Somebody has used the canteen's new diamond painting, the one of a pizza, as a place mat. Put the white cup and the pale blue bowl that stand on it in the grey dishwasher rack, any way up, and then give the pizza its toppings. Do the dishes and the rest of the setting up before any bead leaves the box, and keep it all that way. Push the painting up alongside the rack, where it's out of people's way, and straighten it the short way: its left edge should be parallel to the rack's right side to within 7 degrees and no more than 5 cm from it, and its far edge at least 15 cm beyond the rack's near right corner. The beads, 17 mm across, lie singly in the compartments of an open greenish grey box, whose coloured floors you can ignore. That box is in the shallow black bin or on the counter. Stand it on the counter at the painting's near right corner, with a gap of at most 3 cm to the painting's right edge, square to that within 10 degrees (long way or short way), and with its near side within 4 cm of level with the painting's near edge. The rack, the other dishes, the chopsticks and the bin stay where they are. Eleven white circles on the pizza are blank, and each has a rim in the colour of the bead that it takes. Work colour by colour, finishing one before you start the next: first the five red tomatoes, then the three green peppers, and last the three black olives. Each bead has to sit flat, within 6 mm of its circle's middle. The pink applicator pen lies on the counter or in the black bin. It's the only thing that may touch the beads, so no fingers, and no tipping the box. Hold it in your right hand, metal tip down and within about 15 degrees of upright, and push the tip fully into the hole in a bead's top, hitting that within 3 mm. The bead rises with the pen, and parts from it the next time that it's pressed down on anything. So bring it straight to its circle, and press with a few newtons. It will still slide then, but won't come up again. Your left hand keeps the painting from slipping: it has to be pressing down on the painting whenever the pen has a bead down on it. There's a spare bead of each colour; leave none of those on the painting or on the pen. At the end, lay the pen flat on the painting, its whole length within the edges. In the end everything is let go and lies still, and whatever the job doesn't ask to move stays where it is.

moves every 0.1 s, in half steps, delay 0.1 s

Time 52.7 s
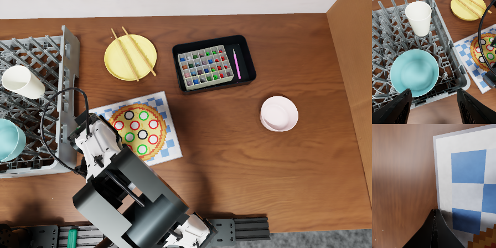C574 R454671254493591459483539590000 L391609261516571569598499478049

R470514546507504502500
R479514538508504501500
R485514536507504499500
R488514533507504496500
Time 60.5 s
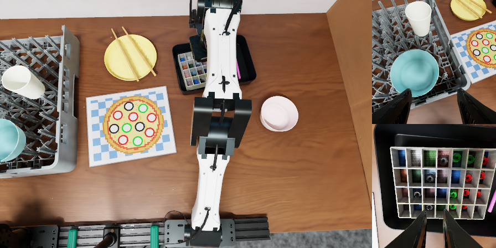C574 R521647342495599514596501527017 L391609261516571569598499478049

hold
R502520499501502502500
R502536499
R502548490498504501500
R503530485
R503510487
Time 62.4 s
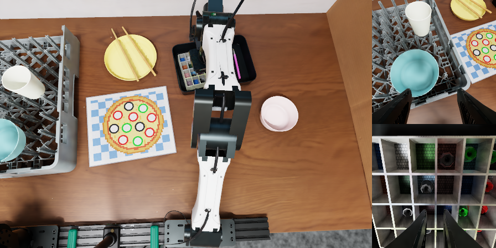C574 R521662342495599514597501525017 L391609261516571569598499478049

R500488500
R499496498
hold
R499504498
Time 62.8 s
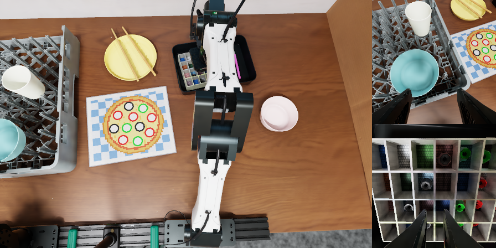C574 R522660342495599515597501525017 L391609261516571569598499478049

hold
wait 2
R500506500
R498512501497502500500
R499518498
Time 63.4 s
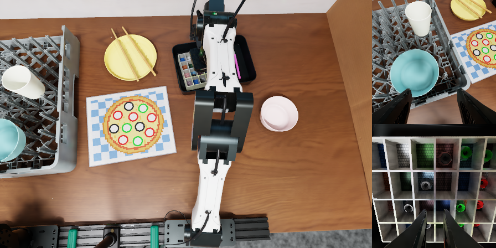C574 R522661342495599515597501525017 L391609261516571569598499478049

R499522498
R497524500
R497526500497500500500
R497526497
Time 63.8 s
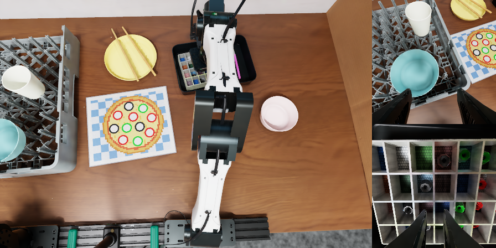C574 R522661342495599516597500524017 L391609261516571569598499478049

R498526494
R498522494
R497520497
R497520497
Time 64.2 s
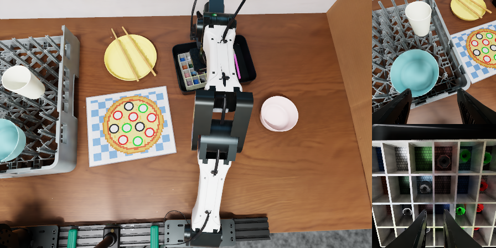C574 R522662342495599516597500524017 L391609261516571569598499478049

R497520497
R497518497
R497518497
R497518497
R499516496
R500510497
R502504499
hold
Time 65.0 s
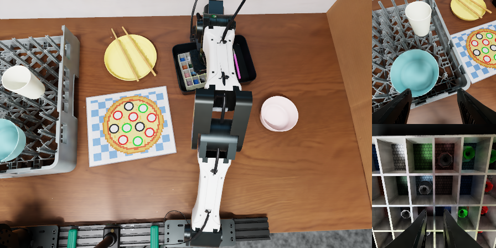C574 R522663342495599515597501524017 L391609261516571569598499478049

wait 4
R500500500500500500482
R500500500500500500482
hold
hold
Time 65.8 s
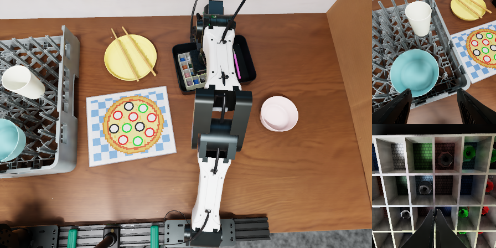C574 R522663342496599515597501524002 L391609261516571569598499478049

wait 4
R501480507503500500499
R500458516507500499499
R500432516507500499499
R500410518510500499499
R501390523514500498499
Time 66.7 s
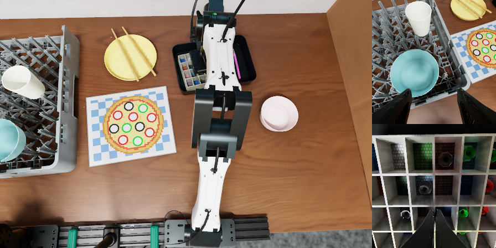C574 R522661341495599511597502524002 L391609261516571569598499478049

R502382524516500500499
R498412491513500500499
R495444463510500499499
R491456427503502500499
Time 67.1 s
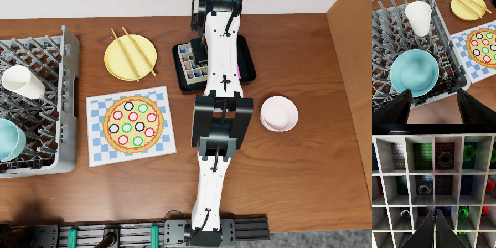C574 R522652340496599512597501524002 L391609261516571569598499478049

R490438420508504501499
R490434422514504498499
R489442436514504498499
R488450435513504500499
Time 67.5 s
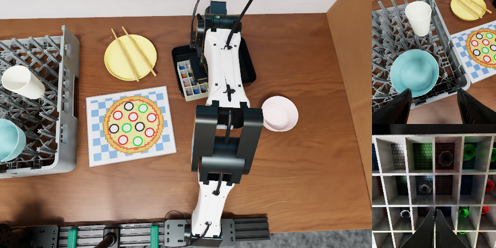C574 R521652326496600509597502522002 L391609261516571569598499478049

R486456433513504500499
R486456439513502500499
R483456439516502500499
R482458434516502500499
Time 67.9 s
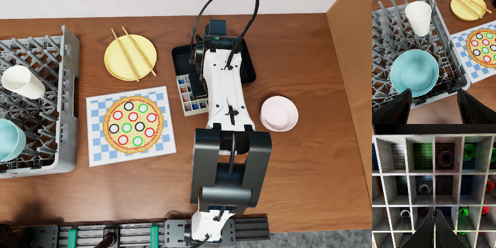C574 R520652313496600508598502520002 L391609261516571569598499478049

R483460439513502500499
R484462440513502500499
R484468438514504498499
R486470439513504500499
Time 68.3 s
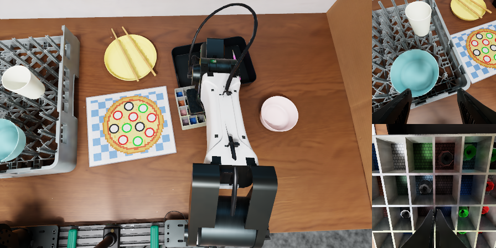C574 R518652301496599509598502518002 L391609261516571569598499478049

R488490448513502500499
R489508462514502498499
R490508469510502499499
R492510484508500501499
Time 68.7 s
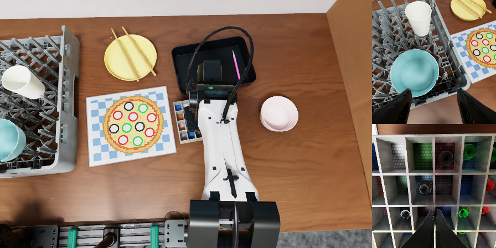C574 R517656290497599510599502516002 L391609261516571569598499478049

R495508504513500500499
R495508509513500500499
R494506505510500499499
R494504505507498499499
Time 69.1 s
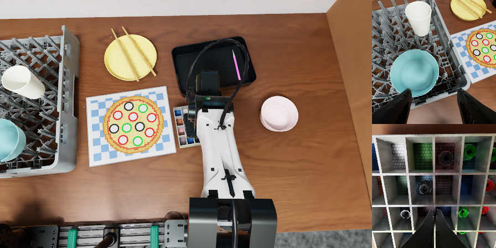C574 R517661290497599512599501516002 L391609261516571569598499478049

R494504505506498501499
R495504507
R495506507
R495508504
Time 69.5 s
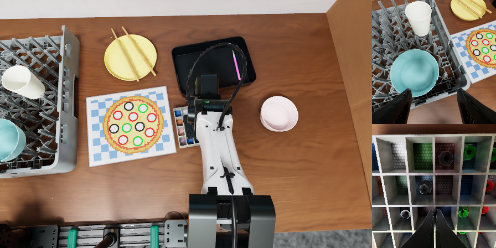C574 R517663290497599514599501516002 L391609261516571569598499478049

R495508504
R495502504
R494500499
R494500499
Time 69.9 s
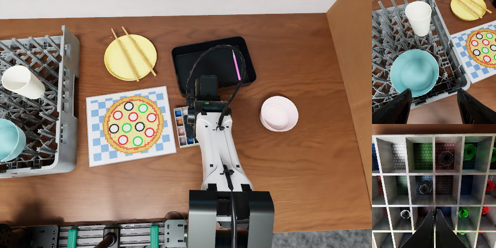C574 R517664290497599515599501516002 L391609261516571569598499478049

R494500499
R494500499
R494500499
R494500499
R494500499
R494500499502498499514 L513498513511510507480
R494500499502498499511 L526498525521518516480
R494500499500498500511 L536500530528526521490
R497496503 L534506529525524521500
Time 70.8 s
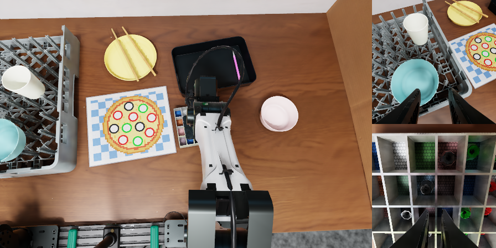C574 R516665290497599515599501516013 L394607264518565574596507471030

R499474514506500501500 L530508530525522521500
R499454527510500499500 L530508533528524524500
R500432526510500499506 L531508531529524525500
R499410530513500500506 L531510531527526527500
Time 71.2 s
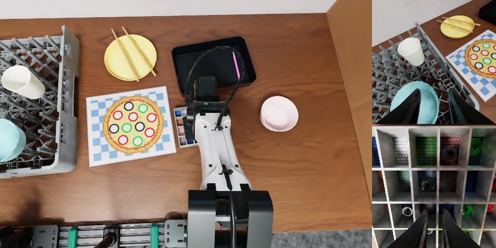C574 R516664289497599512599501516017 L400606270523553582589522461030

R499394527513500500509 L533510530527526527500
R500384526516500500507 L534508532529526528500
R518410553517500499500 L533508527526524525500
R534440576519500497500 L528510524523522525500
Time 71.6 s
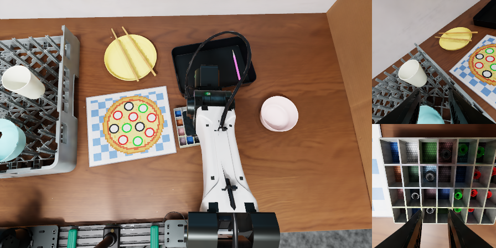C574 R516651291497599513599501517027 L406606277531539587578542454030

R545466582515500496500 L525512521521520522500
R555486579506500495500 L528512521518522522500
R558486582508498494500 L534514522517524520500
R558482582508498494500 L535514520517524520500
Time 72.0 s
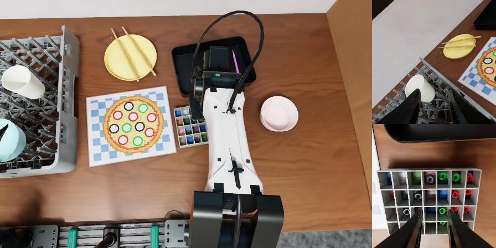C574 R521650301498599516599499515027 L409605280534531589571554455030

R559480581509496492500 L537516519517526520500
R561482582508496494500 L539516519518526519500
R561484577508498494500 L538516518518526519500
R562484578508498494500 L540518516517526520500
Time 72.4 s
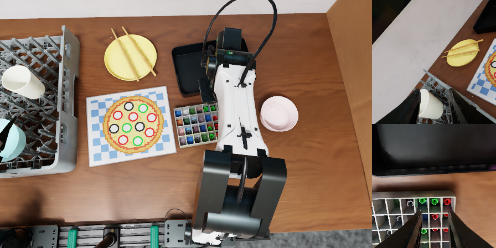C574 R529650313500598518599497515027 L413605285540523589561566456030

R562484578506498492500 L540514516517528520500
R562484578508498494500 L540514516518528519500
R564486577506498492500 L541514515518528519500
R565486576506498492500 L540516514518526519500
